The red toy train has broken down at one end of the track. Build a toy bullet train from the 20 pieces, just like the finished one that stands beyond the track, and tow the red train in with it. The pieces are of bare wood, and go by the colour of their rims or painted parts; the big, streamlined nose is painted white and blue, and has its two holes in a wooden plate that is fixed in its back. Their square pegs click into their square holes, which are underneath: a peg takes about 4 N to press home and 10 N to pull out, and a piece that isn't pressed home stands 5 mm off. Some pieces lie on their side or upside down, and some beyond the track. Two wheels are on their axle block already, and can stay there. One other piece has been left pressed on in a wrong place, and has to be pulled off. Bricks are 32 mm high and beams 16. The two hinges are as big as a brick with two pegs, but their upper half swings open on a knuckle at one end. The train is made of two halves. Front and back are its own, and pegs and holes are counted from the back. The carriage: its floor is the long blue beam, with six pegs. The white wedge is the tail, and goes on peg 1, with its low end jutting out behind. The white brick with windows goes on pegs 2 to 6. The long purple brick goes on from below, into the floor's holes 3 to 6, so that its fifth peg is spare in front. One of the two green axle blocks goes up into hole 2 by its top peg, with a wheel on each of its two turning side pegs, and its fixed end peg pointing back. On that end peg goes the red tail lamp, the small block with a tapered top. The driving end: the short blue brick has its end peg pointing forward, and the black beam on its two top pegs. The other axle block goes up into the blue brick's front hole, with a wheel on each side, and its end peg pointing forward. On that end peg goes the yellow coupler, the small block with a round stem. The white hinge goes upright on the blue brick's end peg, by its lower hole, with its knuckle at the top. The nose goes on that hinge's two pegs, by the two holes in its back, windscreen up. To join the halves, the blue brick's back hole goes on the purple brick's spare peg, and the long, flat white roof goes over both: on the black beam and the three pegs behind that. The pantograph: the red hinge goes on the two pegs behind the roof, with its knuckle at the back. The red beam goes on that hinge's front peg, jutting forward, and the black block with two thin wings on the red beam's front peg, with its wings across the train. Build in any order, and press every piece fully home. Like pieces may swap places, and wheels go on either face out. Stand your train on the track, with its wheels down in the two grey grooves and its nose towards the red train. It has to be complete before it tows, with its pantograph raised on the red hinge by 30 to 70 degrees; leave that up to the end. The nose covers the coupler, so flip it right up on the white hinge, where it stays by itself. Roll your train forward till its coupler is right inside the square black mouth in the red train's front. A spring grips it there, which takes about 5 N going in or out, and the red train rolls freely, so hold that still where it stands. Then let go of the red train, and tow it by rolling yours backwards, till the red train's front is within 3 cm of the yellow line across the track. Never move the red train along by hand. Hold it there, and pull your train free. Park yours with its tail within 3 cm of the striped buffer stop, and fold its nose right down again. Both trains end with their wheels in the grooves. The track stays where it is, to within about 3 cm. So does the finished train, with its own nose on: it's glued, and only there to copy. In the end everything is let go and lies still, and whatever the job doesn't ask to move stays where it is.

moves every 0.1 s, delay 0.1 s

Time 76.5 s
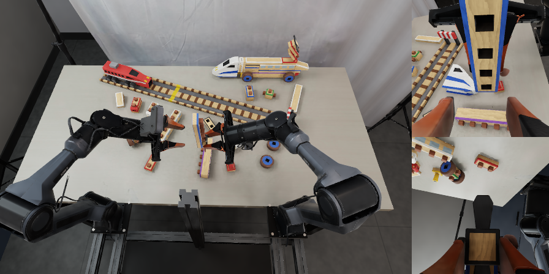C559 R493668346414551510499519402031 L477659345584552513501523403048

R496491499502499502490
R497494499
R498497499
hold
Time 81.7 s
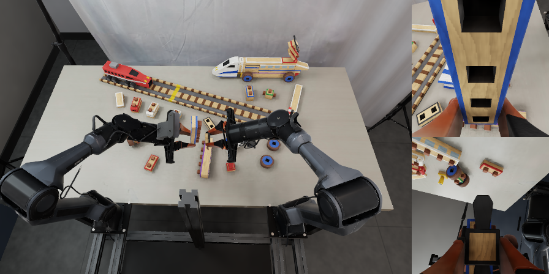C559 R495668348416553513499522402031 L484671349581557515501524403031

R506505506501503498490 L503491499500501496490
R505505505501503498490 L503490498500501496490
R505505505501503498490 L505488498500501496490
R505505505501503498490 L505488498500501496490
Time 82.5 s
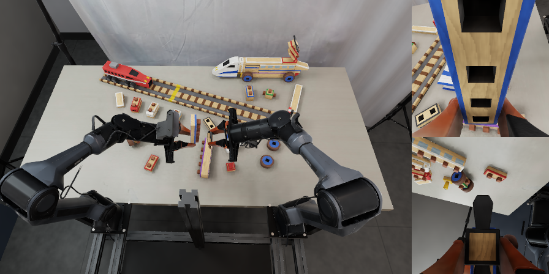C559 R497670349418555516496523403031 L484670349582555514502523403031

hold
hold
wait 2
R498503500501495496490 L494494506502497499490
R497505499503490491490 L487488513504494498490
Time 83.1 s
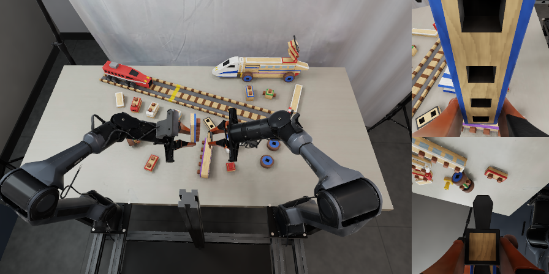C559 R497670349418555516497523403031 L484669349583554514502523403031

R494507500504487488490 L481481520507491497490
R491508499503486488490 L478476524508490497490
R490508498502488489490 L480476524508490497490
R491508499502489489490 L478475523508489497490
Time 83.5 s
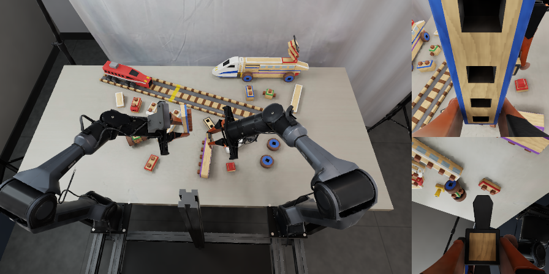C559 R496672350424564510511528405031 L478662356583550526512530405031

R491508500502489488490 L476474522508489497490
R491509501503489488490 L474473522509488497490
R494507500501492492490 L482481515506492498490
R494508501501492492490 L481481513506491498490
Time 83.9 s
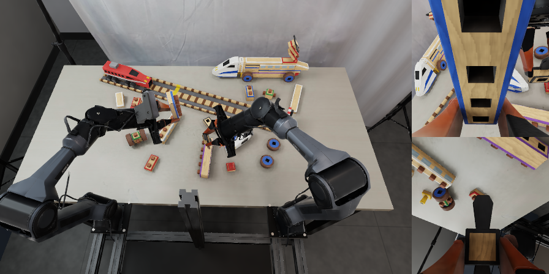C559 R494674351431572505523529407031 L472655362580544540524537410031

R493509502502491490490 L477478515507490498490
R492510504504490488490 L473473517508488498490
R492512503504490487490 L470471516509487498490
R492513504504490487490 L469471514509487498490
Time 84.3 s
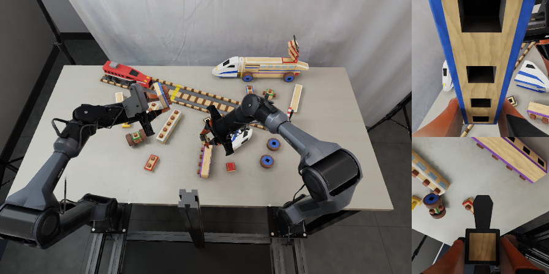C559 R492678353440580502536529411031 L463646368576537554535545418031

R493513505504490487490 L469472512509487498490
R493514505504491487490 L469472510509487499490
R492516506505491486490 L468471508510486499490
R492515506505491487490 L469472507509487499490
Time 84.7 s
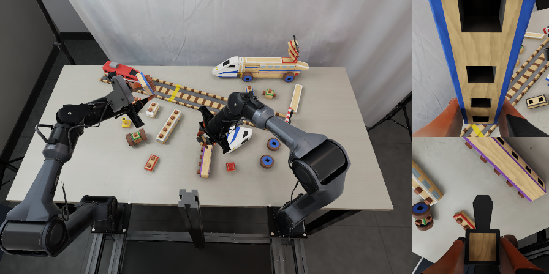C559 R490682355452588501549528417031 L453637372567529568547553430031

R492518508506490485490 L480482504506491499490
R491521509508489483490 L490491503502496499490
R490523510509489481490 L497498502
R490525511510489480490
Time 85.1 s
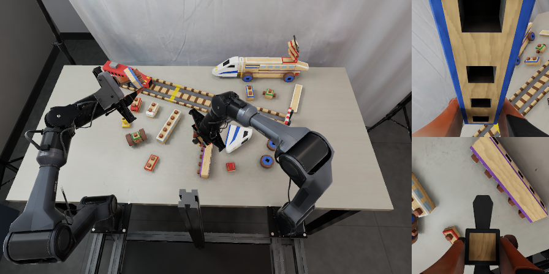C559 R487688358467594504562524426031 L447631373562524575553558438031

R489525511511489481490 L499500502
R489525511511488481490 L499500502
R488525511512488481490 L499500502
R487524512513489482490 L499501502
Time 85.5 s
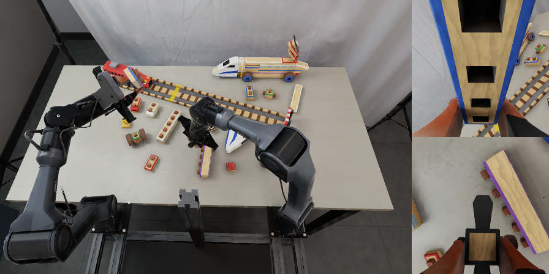C559 R484697361487598512576518438031 L447631373562524575553558438031

R485524511513489482490
R484523511514488483490 L499501502
R482523510515488484490 L499501502
R481523509515488484490
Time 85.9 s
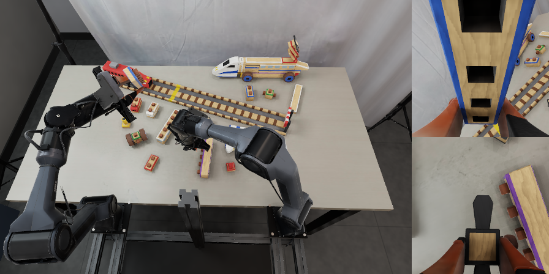C559 R479705365503597525587510452031 L447631373562524575553557438031

R479521508515489486490
R480519507514490488490
R483515505512491491490
R488513504509494493490
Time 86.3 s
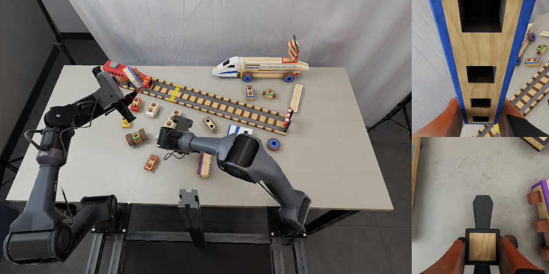C559 R472713367512591540594503465031 L447630373562524575553557438031

R491511503506496496490
R492510503505497497490
R492509502504497498490
R492506502503498499490
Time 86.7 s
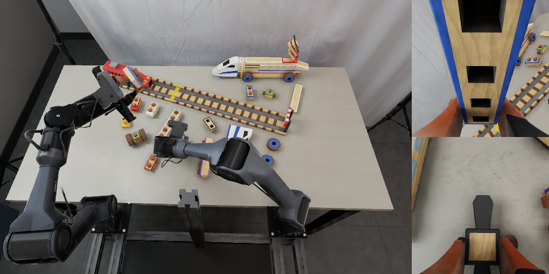C559 R470717368516587546595499469031 L447630373562524575553557438031

R494505501
R495506501
R496507501
R496508500
